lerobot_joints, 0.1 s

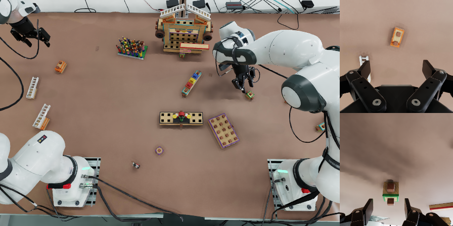R joints 39 44 -14 -93 0 92 -14, 433 -346 54, -55 -45 -70, 63 -77 -1, 56. L joints 57 24 -44 -104 19 116 5, 581 707 208, -8 -1 -100, -1 -100 1, 88. Camera -49 58 1044, 33 1 -95, 1 -100 -1
{"right_j1.pos": 38.8, "right_j2.pos": 43.9, "right_j3.pos": -14.0, "right_j4.pos": -93.0, "right_j5.pos": -0.4, "right_j6.pos": 91.6, "right_j7.pos": -14.2, "right_grip.pos": 63, "left_j1.pos": 56.8, "left_j2.pos": 24.5, "left_j3.pos": -43.7, "left_j4.pos": -104.3, "left_j5.pos": 19.3, "left_j6.pos": 116.2, "left_j7.pos": 5.5, "left_grip.pos": 99}

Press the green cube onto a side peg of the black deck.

{"right_j1.pos": 38.9, "right_j2.pos": 43.5, "right_j3.pos": -14.1, "right_j4.pos": -95.8, "right_j5.pos": -0.6, "right_j6.pos": 93.9, "right_j7.pos": -14.2, "right_grip.pos": 62, "left_j1.pos": 56.9, "left_j2.pos": 24.3, "left_j3.pos": -43.7, "left_j4.pos": -104.5, "left_j5.pos": 19.3, "left_j6.pos": 116.6, "left_j7.pos": 5.5, "left_grip.pos": 99}
